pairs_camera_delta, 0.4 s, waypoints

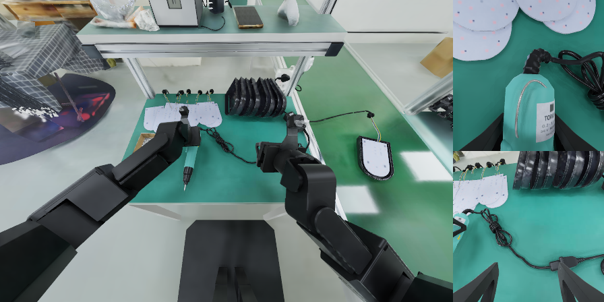R 119 -13 419, -20 -39 90, 97 2 22, 57. L -132 -46 592, 16 6 98, 99 -6 -16, 43. Base. Camera 537, 0 -50 -87

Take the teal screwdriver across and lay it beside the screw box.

R: position x=+1 y=-1 z=-1 rotation rx=+0.1 ry=+0.0 rz=+0.0 grip=+1 | L: position x=-7 y=+0 z=+11 rotation rx=+0.5 ry=-0.4 rz=+0.3 grip=-16 | base forward=+0 left=+0 turn_left=+0.0
